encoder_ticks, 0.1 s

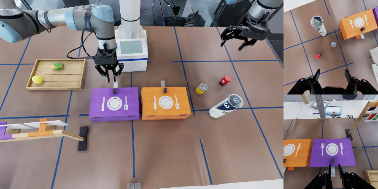R joints 29 -53 110 -99 86 70, 478 -109 203, 41 -1 -91, -1 -100 1, 28. L joints -64 -85 -136 -74 -129 -15, 376 507 309, 1 1 -100, -36 -93 -2, 87. Camera 850 -8 793, -43 7 -90, 7 100 5
2376,1450,3301,923,3024,2848,28,1321,1080,502,1205,580,1872,87

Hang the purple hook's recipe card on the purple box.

2376,1450,3301,923,3024,2848,28,1305,1093,491,1219,563,1894,88
